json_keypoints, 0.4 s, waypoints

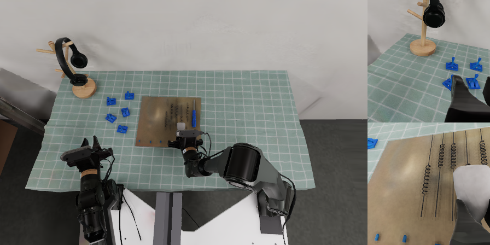R 259 35 67, 79 27 -55, 16 -96 -24, 23. L 169 355 206, 90 31 -31, 32 -95 -2, 26. Camera -39 16 910, 38 1 -92, 3 -100 0
{"right": {"points": [164.9, 2.2, 133.3, 255.8, 55.6, 72.1, 262.7, 14.4, 61.6]}, "left": {"points": [61.5, 317.7, 243.0, 176.9, 333.5, 205.9, 161.8, 377.3, 206.8]}}

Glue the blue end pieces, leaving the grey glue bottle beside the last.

{"right": {"points": [179.3, -12.3, 157.7, 251.0, 35.8, 73.5, 249.8, 13.4, 63.3]}, "left": {"points": [61.5, 317.7, 243.0, 176.8, 333.5, 205.9, 161.9, 377.2, 206.7]}}
